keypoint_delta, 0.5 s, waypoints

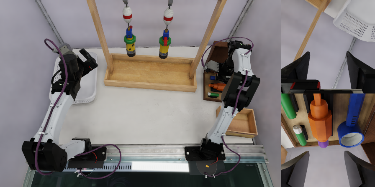R 482 844 573, 2 100 4, 21 -4 98, 64. L -287 669 557, -10 36 93, -87 41 -26, 89. Camera 948, -2 87 50, 100 2 0

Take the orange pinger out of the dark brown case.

R497505498498497496493503488 L500500500
